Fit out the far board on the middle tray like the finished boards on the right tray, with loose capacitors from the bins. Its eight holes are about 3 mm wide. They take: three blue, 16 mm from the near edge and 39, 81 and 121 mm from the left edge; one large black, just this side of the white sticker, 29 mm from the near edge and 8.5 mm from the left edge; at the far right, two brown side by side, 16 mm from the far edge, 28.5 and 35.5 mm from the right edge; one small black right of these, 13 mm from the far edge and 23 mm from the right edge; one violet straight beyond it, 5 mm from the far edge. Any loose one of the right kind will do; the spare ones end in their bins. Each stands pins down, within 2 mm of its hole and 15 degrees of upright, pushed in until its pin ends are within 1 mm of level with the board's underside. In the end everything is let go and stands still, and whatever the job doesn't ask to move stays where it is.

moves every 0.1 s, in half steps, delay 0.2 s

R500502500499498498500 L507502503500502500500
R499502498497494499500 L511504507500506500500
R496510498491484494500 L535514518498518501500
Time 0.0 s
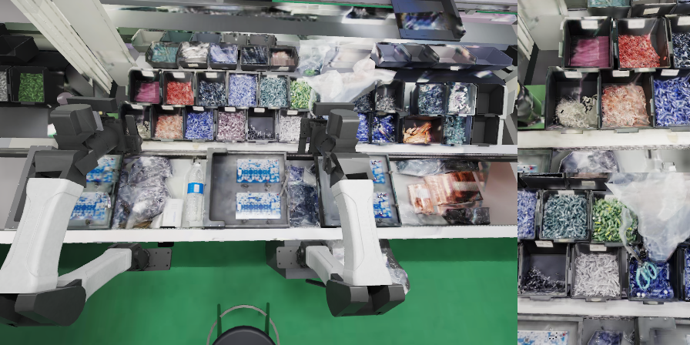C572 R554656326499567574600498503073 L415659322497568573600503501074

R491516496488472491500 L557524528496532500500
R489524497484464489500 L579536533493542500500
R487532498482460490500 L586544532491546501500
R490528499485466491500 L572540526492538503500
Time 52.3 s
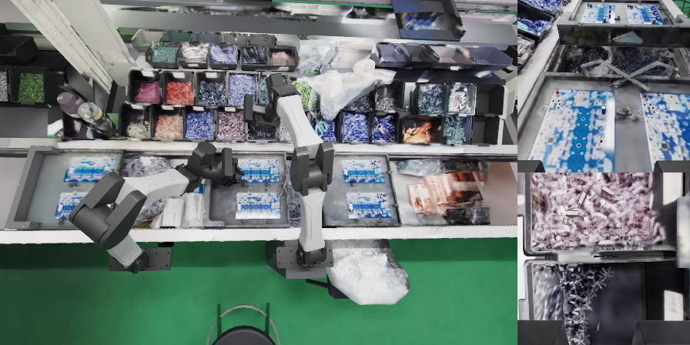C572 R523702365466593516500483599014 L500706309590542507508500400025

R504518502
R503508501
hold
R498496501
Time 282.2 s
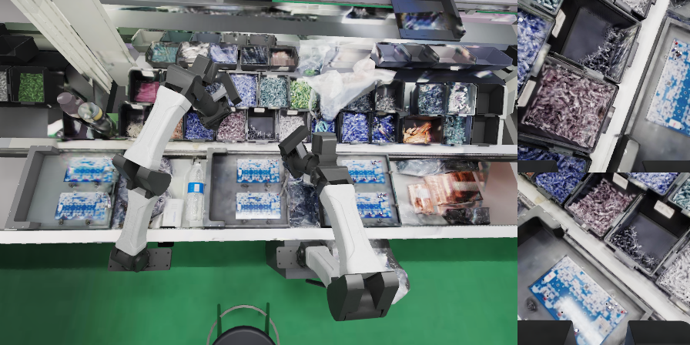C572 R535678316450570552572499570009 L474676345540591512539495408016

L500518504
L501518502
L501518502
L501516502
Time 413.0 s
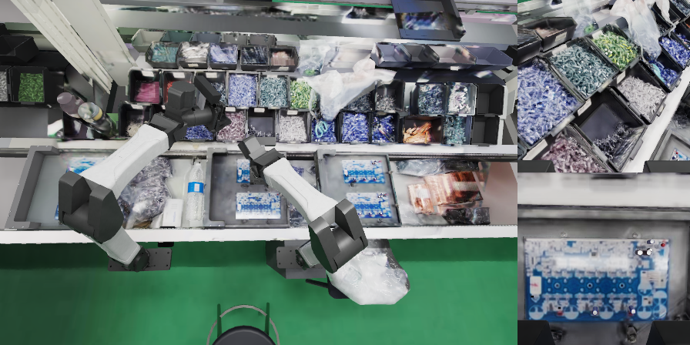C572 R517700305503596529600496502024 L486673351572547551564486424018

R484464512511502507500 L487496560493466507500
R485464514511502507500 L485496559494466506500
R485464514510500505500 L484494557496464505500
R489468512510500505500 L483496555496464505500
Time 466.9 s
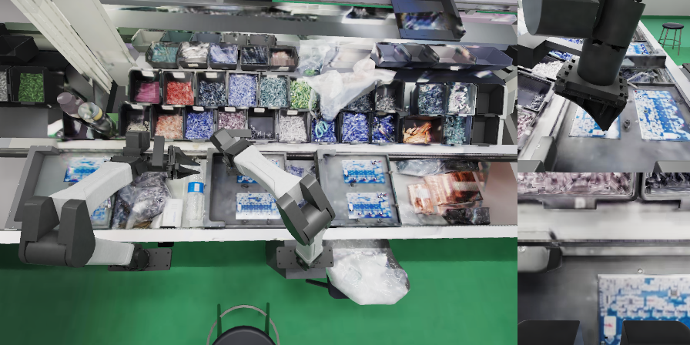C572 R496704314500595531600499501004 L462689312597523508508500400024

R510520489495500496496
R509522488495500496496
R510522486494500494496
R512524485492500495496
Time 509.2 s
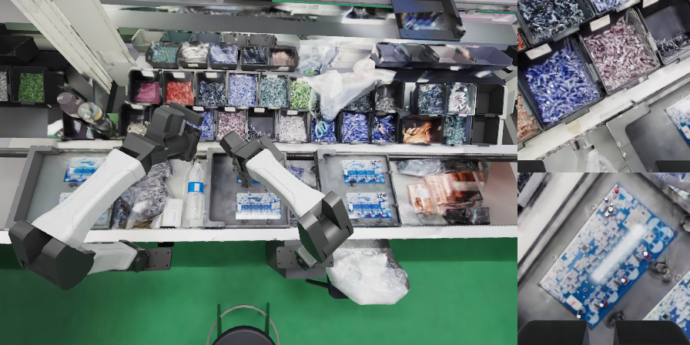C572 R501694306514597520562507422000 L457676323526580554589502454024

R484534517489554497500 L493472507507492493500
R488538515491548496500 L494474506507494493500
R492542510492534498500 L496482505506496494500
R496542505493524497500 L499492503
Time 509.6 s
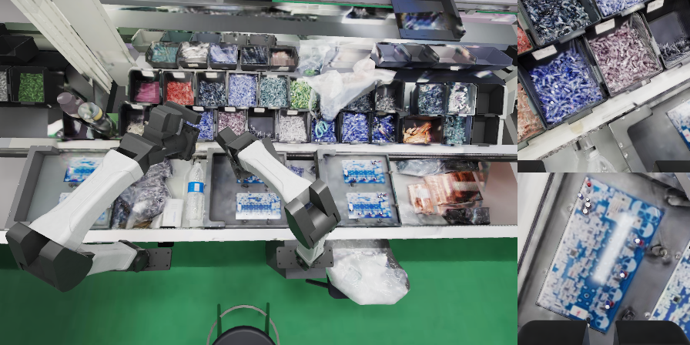C572 R499697309518598511539503408000 L456674323525579556590501457024

R499536498493514497500
R499536498495508496500 L502504499
R501538497495504496500 L502504499
R503542493493502497500 L502504499
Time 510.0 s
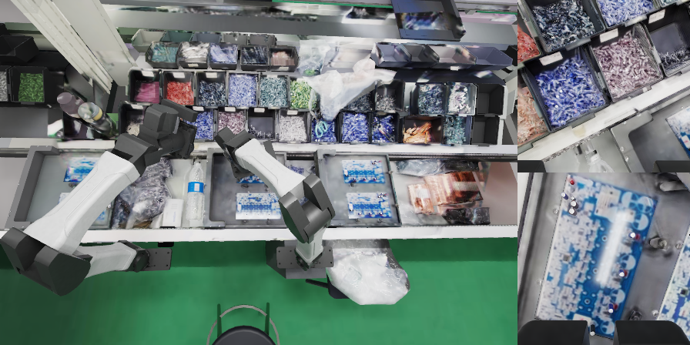C572 R498700310519598507528502404000 L456672324526577558591500459024

R505544490492502495500 L502504499
R509546485491502494500 L502504499
R511548484489502493500 L501504497
R511544484489502493500 L501504497
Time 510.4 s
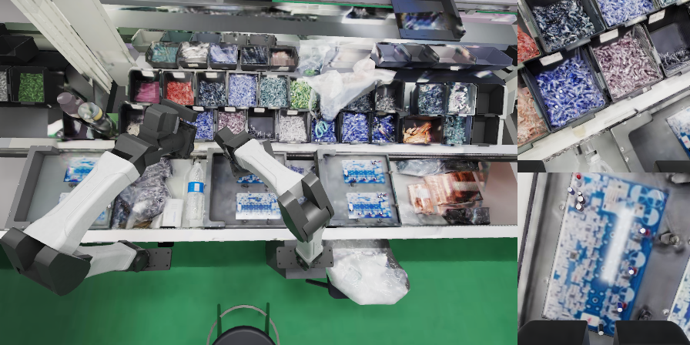C572 R497701312518598509527504404000 L456672324526577558591500459024

R511538484489502493500 L501504497
R512534485491502494500 L501504497
R512534485491500494500 L499504498
R511534484491500494500 L499504498
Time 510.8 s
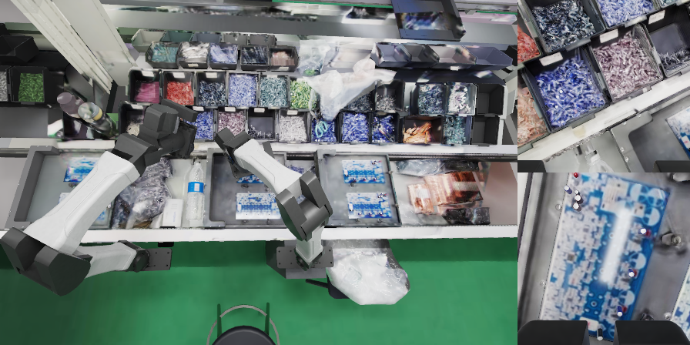C572 R497703312519598508527503404000 L456672324526577558591500459024

R511532484491500494500 L499504498
R509528488492500495500 L499504498
R505516492 L499504498
R501506497 L499504498
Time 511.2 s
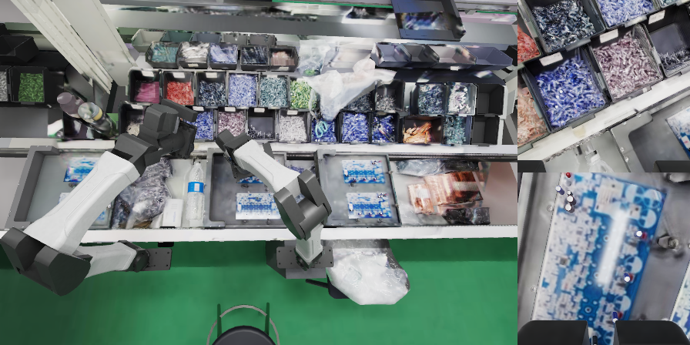C572 R498706310520598506527500404000 L456672324526577558591500459024

L499504498
L499504498
L499504498
L499504498
L499504498
L499504498
L499504498
L499504498
R499500503
R499500503 L501504497
R499500506 L501504497
R497498507
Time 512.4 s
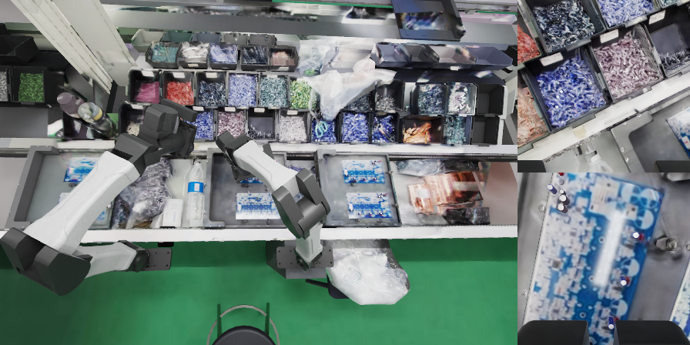C572 R498707310521598505527499404000 L456672324526577558591500459024

R495498508
R495494508
R494492509
R494492509
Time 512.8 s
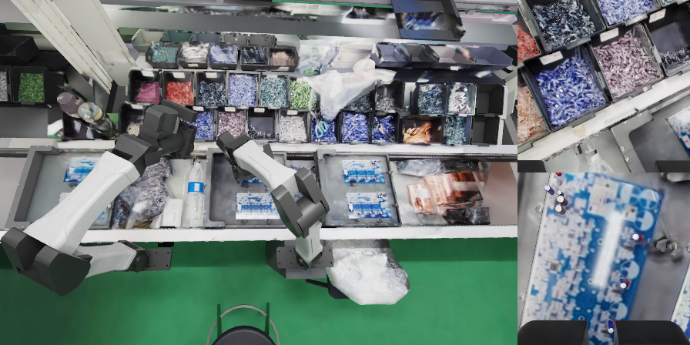C572 R499708310522598504526498404000 L456672324526577558591500459024

R494492509
R494492509
R495492508
R498494504
hold
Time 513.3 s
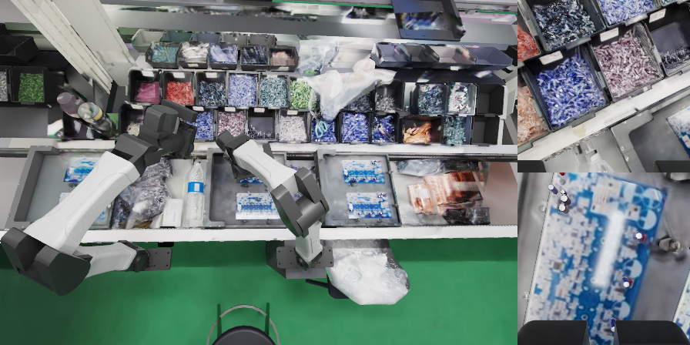C572 R498707311521598505526499404000 L456672324526577558591500459024

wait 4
R499500498
R501500497
R501498494
R501498490
R503496489
R502492487
R502488487
R500482486
R495472489503496501500
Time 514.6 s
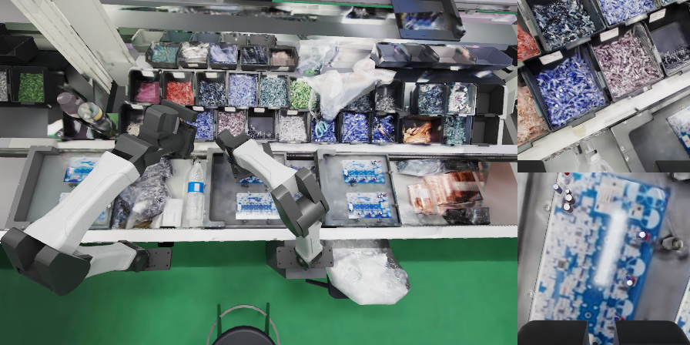C572 R498707311521598505526499404000 L456672324526577558591500459024

R492464491503492501500
R482454494505486504500
R475448497506480506500
R471446492506474506500
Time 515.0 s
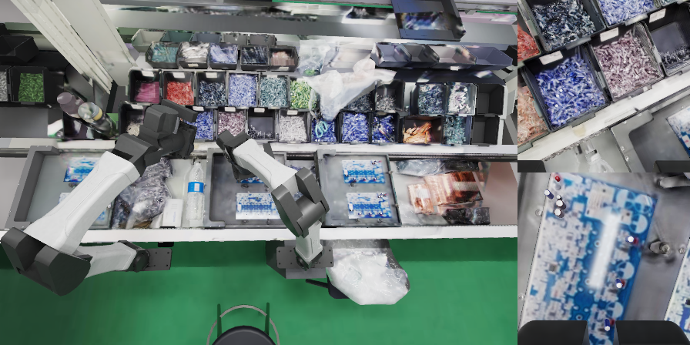C572 R499706309523597502527496404000 L456672324526577558591500459024

R470444490508468505500
R477448489509466506500
R483450487509464506500
R493454488510464505500
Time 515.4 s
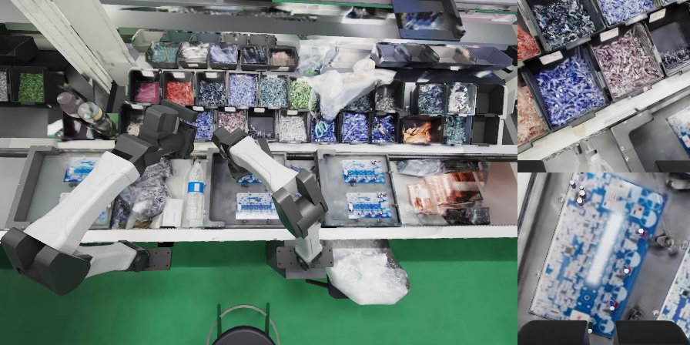C572 R496701309522598505538496407000 L456672324526577558591500459024

R497456488513464506500
R503460486513464506500
R510468482514464503500
R519480477511464498500
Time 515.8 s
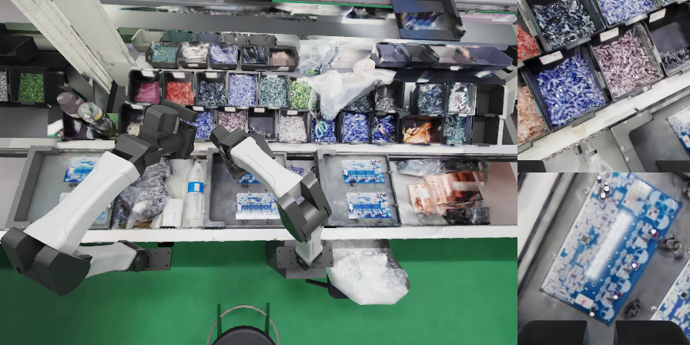C572 R495696309517598510552500414000 L456672324526577558591500459024

R522484475512464497500
R523484476512464497500 L502502499498502501500
R524482478512464497500 L503504498499506503500
R522484479514464496500 L513510494498518504500
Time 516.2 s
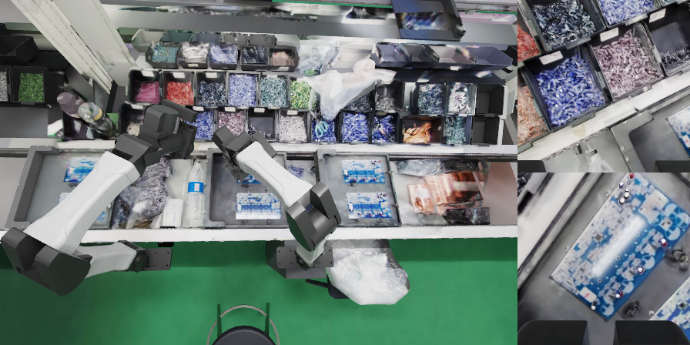C572 R496694307512598517565505424000 L456672324526577558591500459024

R525486480513464494500 L520518490496530505500
R527488479513464494500 L527526486494544506500
R526488481515464493500 L533536482493552507500
R528488480515466493500 L537542477493558507500
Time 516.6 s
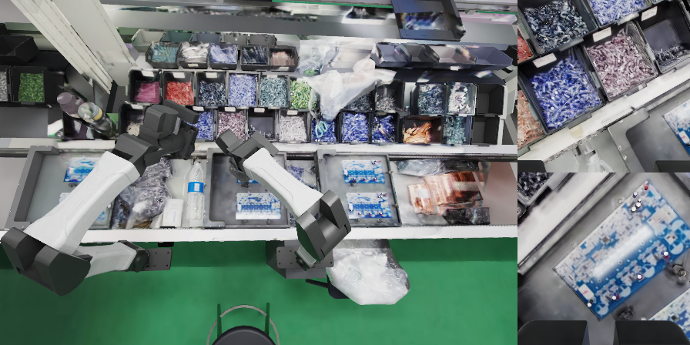C572 R499692306508597524576509436000 L457672323530577556588501452024

R529490482514466492500 L541544475493560507500
R531490481514466492500 L541540472495560503500
R529492482515466491500 L541538472495562503500
R532492483515466491500 L540538470497562502500
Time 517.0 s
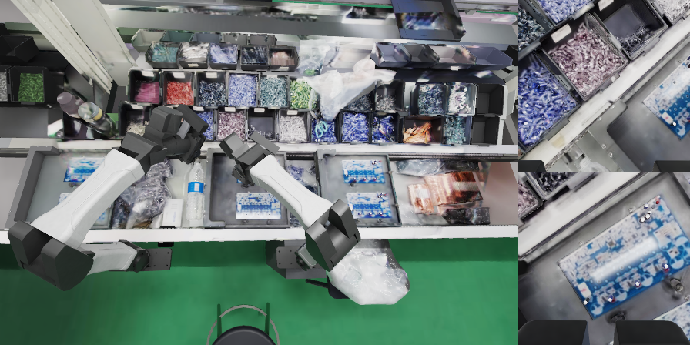C572 R501691305505595531586512450000 L461676321541579546573501432024

R533494484515468491500 L543536471497562499500
R533496484515468491500 L543534471500562496500
R532496483517468489500 L542534469501560494500
R533496484516468488500 L540532470501556494500
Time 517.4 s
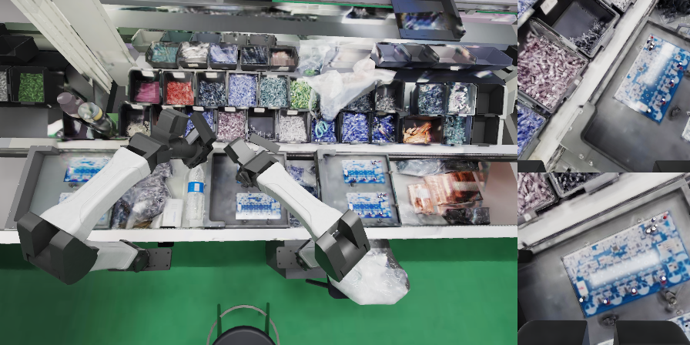C572 R504690304501593537593513465000 L467680318553579532551501414024

R533498484516470488500 L540528473501552494500
R532498487516470488500 L530522479500538496500
R534500486517470485500 L519518486500526496500
R534500486517470485500 L511514491499516498500
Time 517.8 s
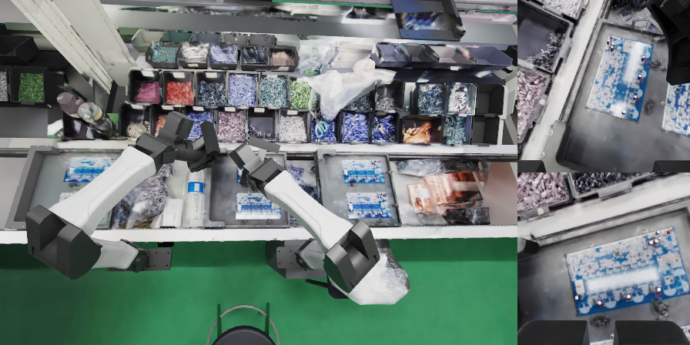C572 R507689303497590544597513481000 L472683315562576518527501404024

R535502488517470485500 L507514493498510501500
R535502488517472485500 L506514494497508502500
R533502489517474485500 L504514495497506502500
R529504489513480487500 L504512495
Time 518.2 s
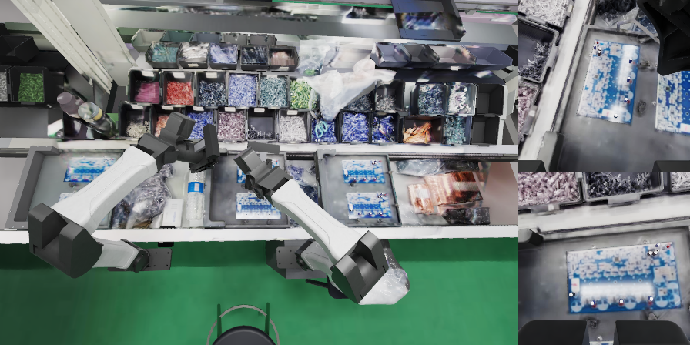C572 R510688302493587550599510496000 L473683314565575515520502402024

R527504490513482487500 L503506498
R528504492513482487500
R527504490513482487500
R525504491513484490500
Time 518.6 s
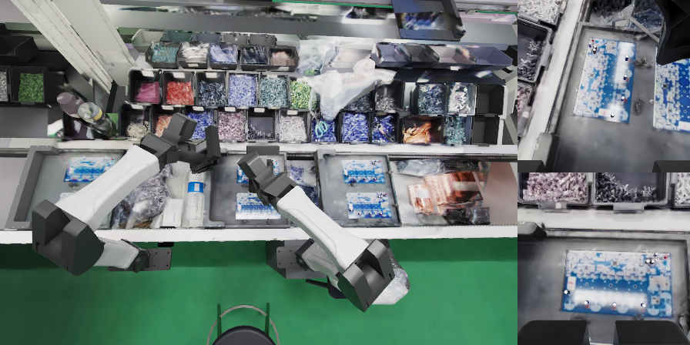C572 R513688302491584554600505508000 L474685314565575512518500402024

R521504492509490492500
R518506491506494491500
R516506492504498495500
R515506493
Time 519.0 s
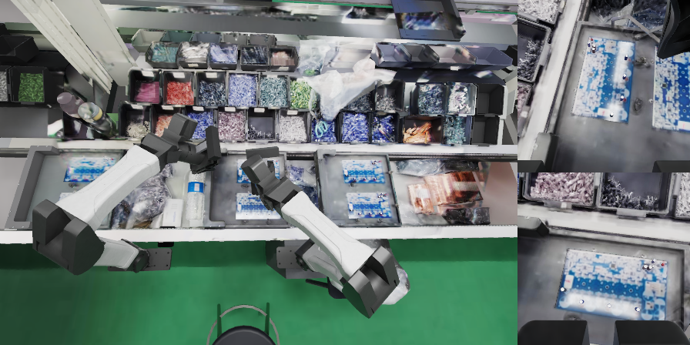C572 R515688302490581557599502516000 L474685313565575512518500402024

R512506493
R512506493
R510504494
R505502497
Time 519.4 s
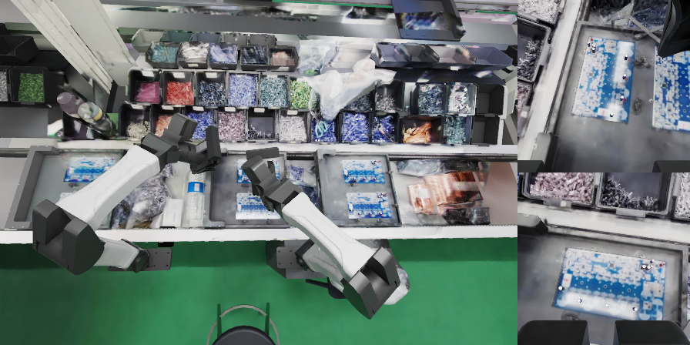C572 R516688301490581558599500517000 L474685313565575512518500402024

hold
hold
hold
R500500500500498500530
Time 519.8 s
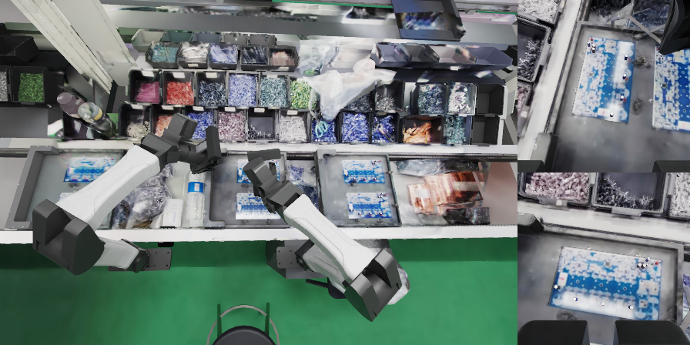C572 R517688301491581558599499516000 L474685313565575512518500402024

R500500500500500500530
R499500498500498500523
hold
hold
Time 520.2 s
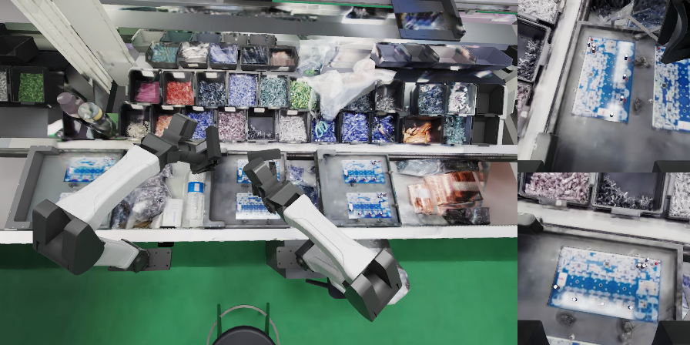C572 R517688301491580559599499516030 L474685313565575512518500402024

hold
hold
hold
hold
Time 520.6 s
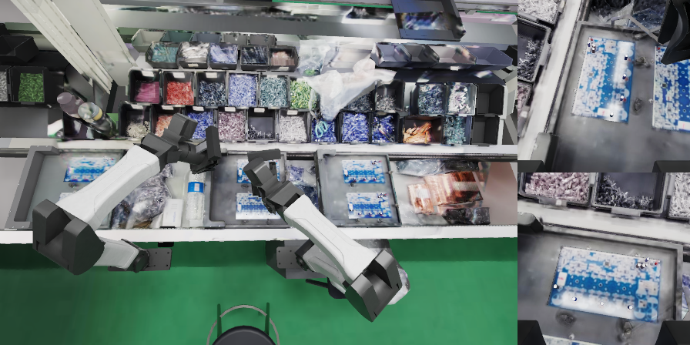C572 R517688301491580559599499516031 L474685313565575512518500402024

hold
hold
hold
hold
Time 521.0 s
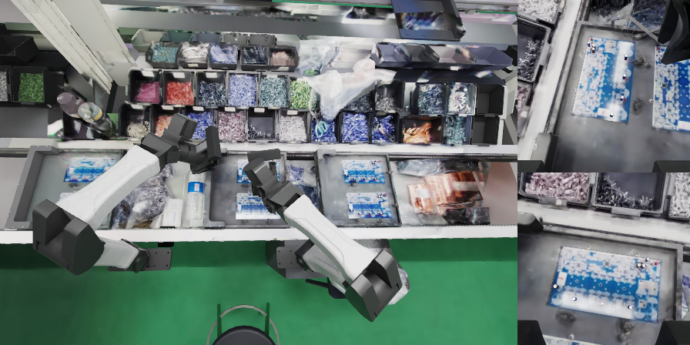C572 R517688301491580559599499517031 L474685313565575512518500402024

hold
hold
hold
hold
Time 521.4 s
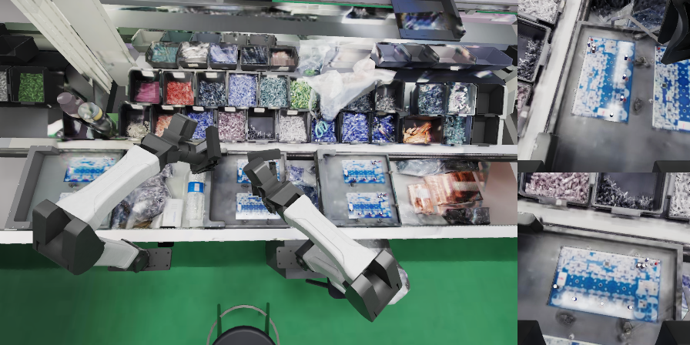C572 R517688301491580559599499517031 L474685313565575512518500402024

hold
hold
hold
